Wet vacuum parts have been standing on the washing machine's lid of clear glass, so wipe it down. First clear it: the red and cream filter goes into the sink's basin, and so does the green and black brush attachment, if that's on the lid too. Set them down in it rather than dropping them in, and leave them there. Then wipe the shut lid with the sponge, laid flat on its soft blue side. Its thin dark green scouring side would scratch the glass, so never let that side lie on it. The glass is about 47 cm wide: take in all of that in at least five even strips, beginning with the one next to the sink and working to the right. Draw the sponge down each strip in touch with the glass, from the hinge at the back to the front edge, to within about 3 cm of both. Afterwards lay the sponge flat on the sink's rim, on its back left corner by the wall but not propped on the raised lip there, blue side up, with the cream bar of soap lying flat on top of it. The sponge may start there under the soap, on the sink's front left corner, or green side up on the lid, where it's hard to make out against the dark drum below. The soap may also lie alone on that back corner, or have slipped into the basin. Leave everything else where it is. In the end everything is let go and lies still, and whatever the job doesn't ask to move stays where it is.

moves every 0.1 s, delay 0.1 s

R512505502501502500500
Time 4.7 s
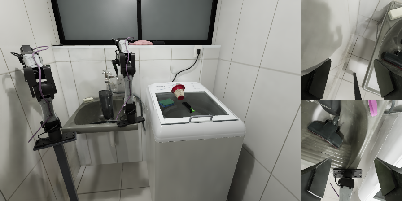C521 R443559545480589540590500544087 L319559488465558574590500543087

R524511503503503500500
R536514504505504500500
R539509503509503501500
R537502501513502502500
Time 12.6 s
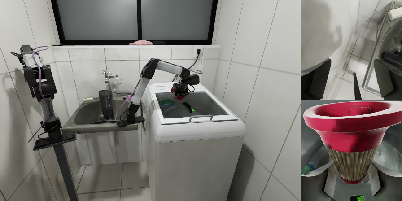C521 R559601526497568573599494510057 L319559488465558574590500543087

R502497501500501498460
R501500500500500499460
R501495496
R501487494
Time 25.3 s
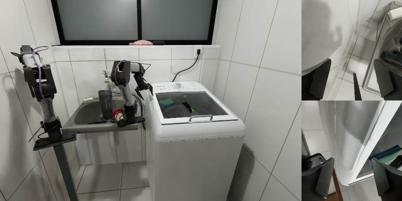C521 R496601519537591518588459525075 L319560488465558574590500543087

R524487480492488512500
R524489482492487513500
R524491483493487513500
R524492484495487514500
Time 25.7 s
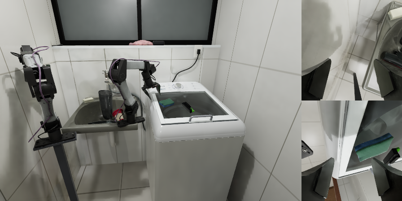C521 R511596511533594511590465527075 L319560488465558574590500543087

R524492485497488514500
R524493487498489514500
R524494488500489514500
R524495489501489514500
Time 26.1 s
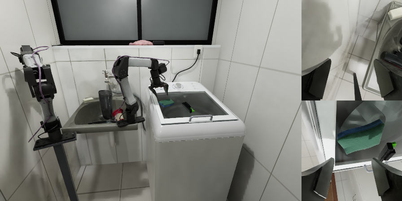C521 R524593504527596507591472530075 L319560488465558574590500543087

R524497489502490514500
R524497490503490513500
R524499491504491513500
R524499491505491514500
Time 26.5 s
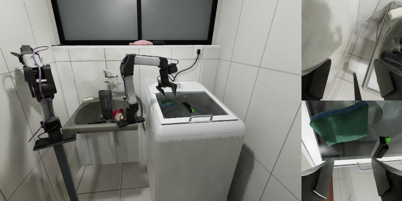C521 R538592498522597505592478532075 L319560488465558574590500543087

R525500492507492514500
R524501493507492514500
R523503493509493513500
R522504494509493513500
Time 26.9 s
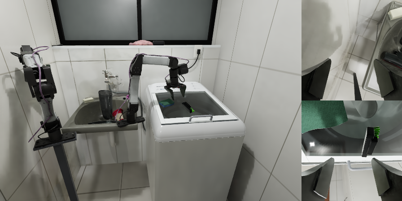C521 R552591492517598507593482533075 L319560488465558574590500543087

R508504499509494512500
R506504501509494512500
R503504502510494512500
R507504501510495511500
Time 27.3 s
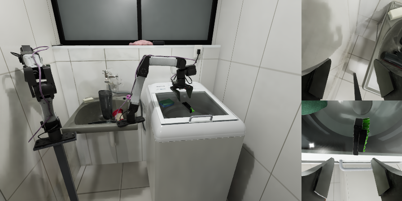C521 R562592489514599510593484534075 L319560488465558574590500543087

R499506501509496511500
R495506503509496511500
R494504505510496510500
R496504505510496510500
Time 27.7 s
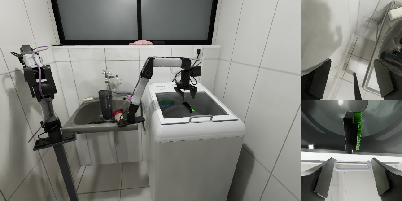C521 R567593487512598513593484534075 L319560488465558574590500543087

R495505504510497510500
R493506505509497510500
R492505506509497509500
R492505506509497509500
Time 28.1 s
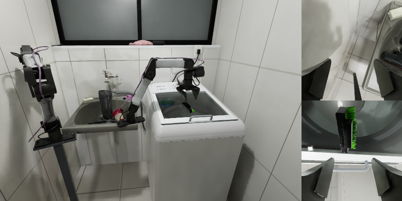C521 R570593485511598515593484533075 L319560488465558574590500543087

R493505506510497509500
R492505506509497509500
R488505507508497509500
R486504508508496509500
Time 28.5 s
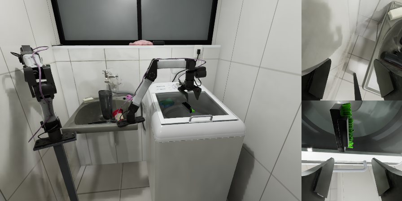C521 R573593484511598517593484533075 L319560488465558574590500543087

R485503509508497509500
R486503509508497509500
R486504509508497509500
R486504508507497508500
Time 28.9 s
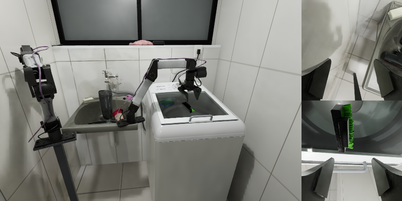C521 R572593485509598518593485534075 L319560488465558574590500543087

R487503506505498507500
R490501505503499505500
R494500503502500503500
R497500501
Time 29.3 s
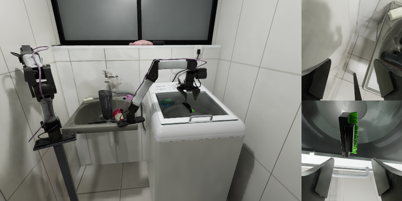C521 R569594486503597523593488535075 L319560488465558574590500543087

hold
hold
hold
R502500499
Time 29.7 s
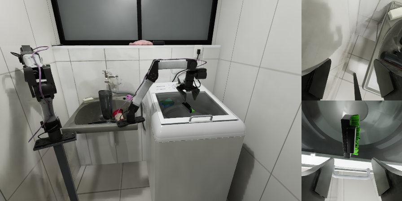C521 R569594487502597524593489535075 L319560488465558574590500543087

hold
hold
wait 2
R500512500
R500523502
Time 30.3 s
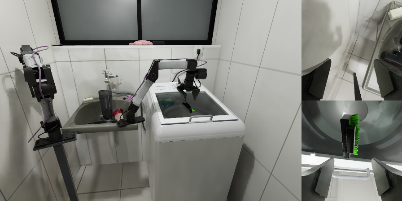C521 R569594487502597524593489535075 L319560488465558574590500543087

R501534503
R506532505500501495500
R510523506500501492500
R512515506500501491500
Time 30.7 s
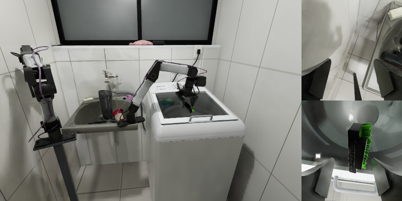C521 R566608487494597524594497535075 L319560488465558574590500543087

R513501505500501490500
R511494504500501490500
R508492504500501492500
R506491504500501493500
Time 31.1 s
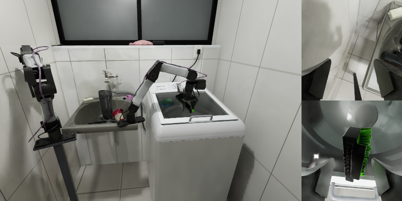C521 R567612487497597524594494535075 L319560488465558574590500543087

R506491504500501494460
R506491504500501493460
R505492504500501494460
R502492504500500496460
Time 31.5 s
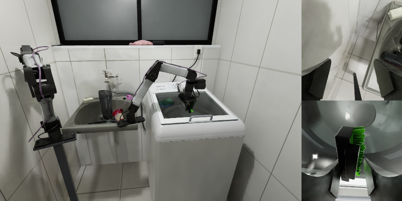C521 R568611487499597524594492534043 L319560488465558574590500543087

R502493503500500497460
R501496501499500499460
R500492498
R500487497
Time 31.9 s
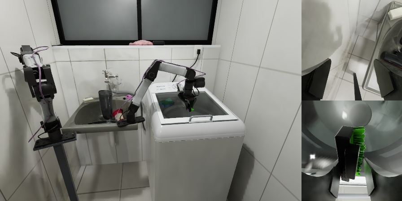C521 R569610488503597524593489534043 L319560488465558574590500543087

R500475495
R498467493
R493464491499500503490
R489467488499500506490
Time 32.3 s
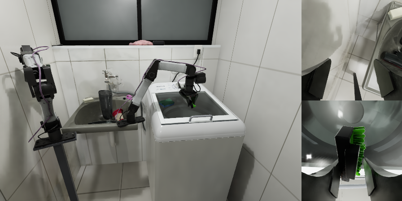C521 R572601488509597525593483534043 L319560488465558574590500543087

R486481490499500508490
R486496491499499509490
R486511491498499511490
R489514492498499510490
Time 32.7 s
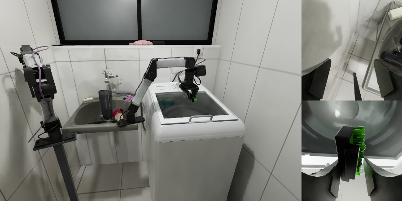C521 R571591488511596525592481534043 L319560488465558574590500543087

R492513492499499508490
R495513492499499507490
R496512494499499506490
R498509496499499504490
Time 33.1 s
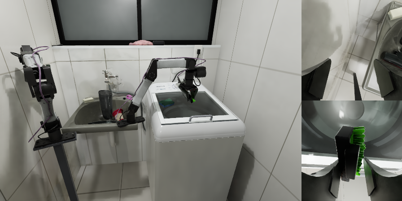C521 R569593487506597524593486533043 L319560488465558574590500543087

R499503499
hold
hold
hold
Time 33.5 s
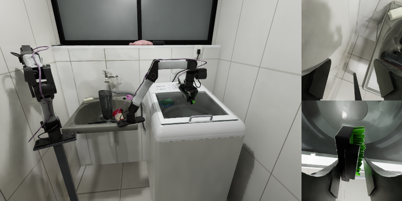C521 R569594486503597524593489534043 L319560488465558574590500543087

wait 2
R488498503499501499490
R476495507499503499490
R464491510498504497490
R465478513498505492490
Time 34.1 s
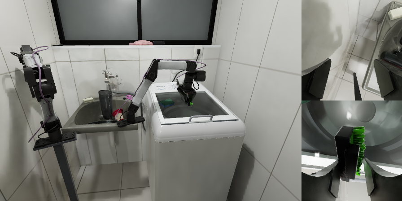C521 R565597486498597523594494534043 L319560488465558574590500543087

R466474516499506488490
R467478516499507488490
R466486514499508490490
R467490513499508491490
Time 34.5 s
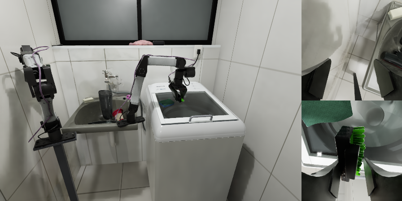C521 R551593489501598520594493533043 L319560488465558574590500543087

R467492513499508491490
R467494512499508491490
R466495512499508490490
R466497511500509491490
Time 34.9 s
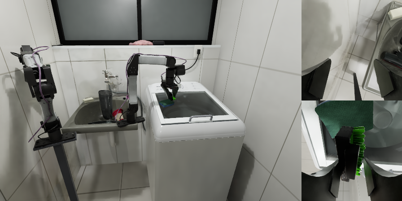C521 R535591493504599517595491530043 L319560488465558574590500543087

R466500511500509491490
R466502511500509491490
R465504511500509491490
R466505510501509491490
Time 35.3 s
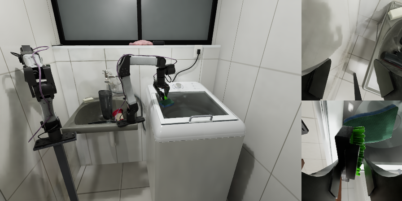C521 R521592496507599514596489527043 L319560488465558574590500543087

R467507510501510491490
R467509509501510492490
R467511510502511492490
R468511510502511492490
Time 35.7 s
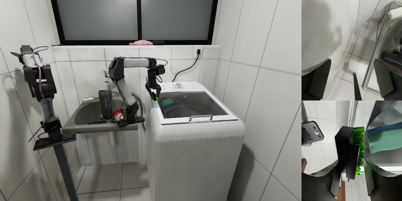C521 R507595499510599511596487526043 L319560488465558574590500543087

R468512510503512492490
R468514510503512492490
R468516510503513492490
R468517511503513493490
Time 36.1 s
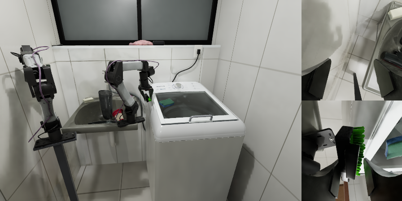C521 R494599501513599508595485526043 L319560488465558574590500543087

R468517512504515493490
R468518513505515493490
R468520513506516493490
R468521514507516493490
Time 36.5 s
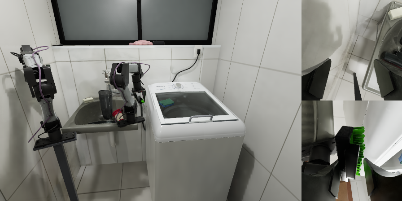C521 R482604504517598503595483525043 L319560488465558574590500543087

R467523515506516494490
R467524517506516495490
R466526518507516495490
R466527518507516495490
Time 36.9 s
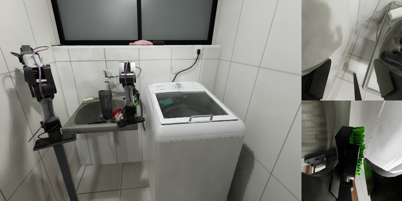C521 R470609507522598501595478521043 L319560488465558574590500543087

R466528520507515496490
R466529521507515496490
R467530522507514496490
R467531524507513497490
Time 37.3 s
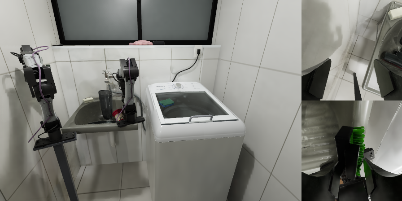C521 R460617510527596496595474515043 L319560488465558574590500543087

R470531529508513497490
R471531534508513497490
R477532538508512497490
R483533539507512497490
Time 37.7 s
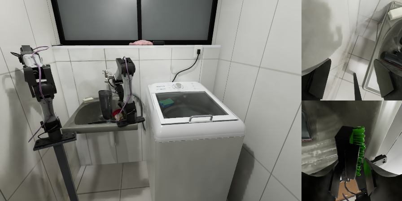C521 R452627515532594490595469507043 L319560488465558574590500543087

R490537534507510497490
R494539529507509497490
R497543521507507498490
R497542517507505499490
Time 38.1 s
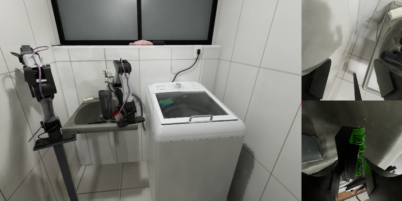C521 R449638522535593487594465501043 L319560488465558574590500543087

R497531514508504500490
R499528510507504500490
R500525506506504499490
R502526502504503498490
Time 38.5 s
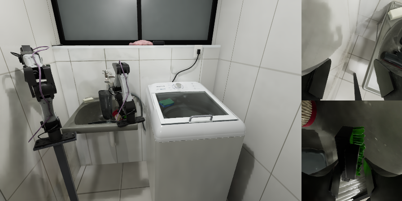C521 R448647526534594489594466499043 L319560488465558574590500543087

R503520499504503498490
R503512499504503498490
R503507500504503498490
R503505500504502498490
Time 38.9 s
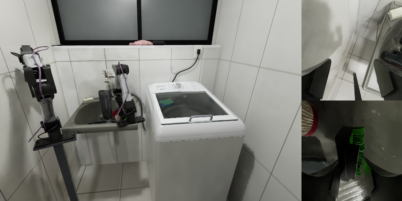C521 R447652526534594489594466498042 L319560488465558574590500543087

R504505499503502498490
R504508498503502498490
R504511498502502498490
R502512499
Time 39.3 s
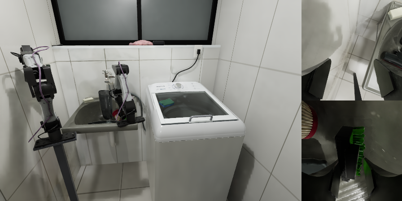C521 R448653526534594490594466496042 L319560488465558574590500543087

R501512500
R501509500
R501509500
R502509500
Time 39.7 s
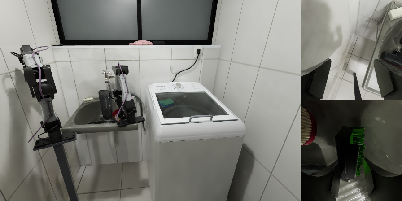C521 R448656526534593491594465495042 L319560488465558574590500543087

R502509499
R502507499
R502505499501500499460
R502504499501500499522
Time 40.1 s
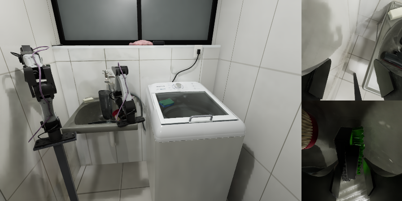C521 R448658526534593491594465495041 L319560488465558574590500543087

R502503499501500499522
R502503499501501499520
R502503499
R502502498
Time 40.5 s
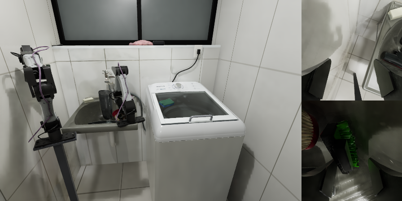C521 R448658526534594491594465495062 L319560488465558574590500543087

R502502498
R503500498
R503500498
R503499498
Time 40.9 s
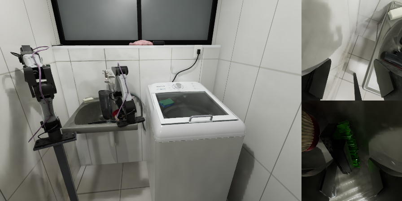C521 R448659526534594492594466495062 L319560488465558574590500543087

R503499498
R503499498
R503499498
R503499498
R503499498
R502499498
R501485497 L503506511499504501500
R499471497 L506512522498509501500
R497457496 L508517530498512502500
R494445497502501499500 L505521532497512502500
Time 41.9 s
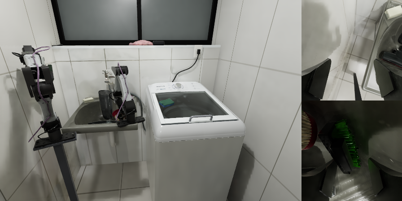C521 R448657525536593491593464494062 L321561491469559575592500538087

R490445499 L503518529498511503500
R486450500509503501500 L504516533499512504500
R483454499515506500500 L506518537499514504500
R489456498520509499525 L508521541498516504500
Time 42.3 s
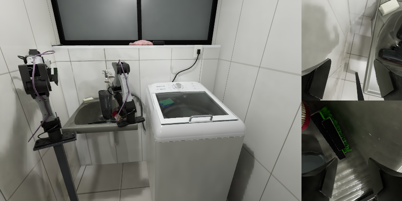C521 R448644525539592496591461488062 L324567500477561576596502527087

R495457497522512499525 L509523542498517504500
R509457496522513498516 L510522541499517503500
R517457497521513498500 L511520540500517503500
R515465498517509499500 L508515531501514503500
